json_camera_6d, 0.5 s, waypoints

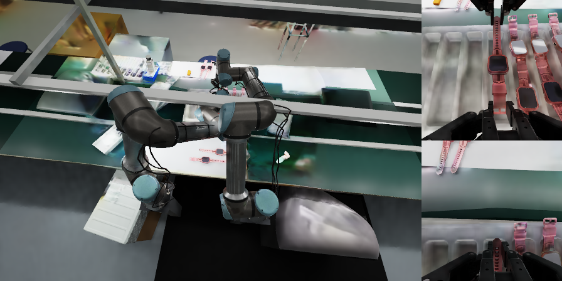R 65 -373 1270, -1 33 94, 100 6 0, 17. L 54 -189 1176, 0 8 100, 100 5 -1, 24. Camera 1058, 2 -47 -88
{"right": {"position": [0.065, -0.373, 1.270], "rotation": [0.054, -0.943, 0.327, 0.998, 0.055, -0.004], "gripper": 0.017}, "left": {"position": [0.054, -0.189, 1.176], "rotation": [0.055, -0.996, 0.075, 0.998, 0.054, -0.006], "gripper": 0.024}}

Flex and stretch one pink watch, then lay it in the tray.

{"right": {"position": [0.061, -0.368, 1.284], "rotation": [0.029, -0.944, 0.327, 0.999, 0.034, 0.008], "gripper": 0.000}, "left": {"position": [0.056, -0.187, 1.191], "rotation": [0.032, -0.997, 0.074, 0.999, 0.032, 0.006], "gripper": 0.000}}
